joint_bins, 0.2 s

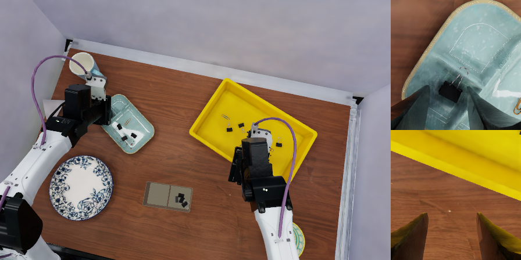R joints 18 113 101 -58 4 15, 408 -178 122, 34 3 -94, 3 -100 -2, 45. L joints 1 124 92 -23 0 0, 521 320 32, 57 2 -82, 3 -100 0, 34. Camera 347 -47 882, 20 5 -98, 21 -98 0

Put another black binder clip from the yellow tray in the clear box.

108 146 138 139 130 130 134 128 128 127 128 128 128 101
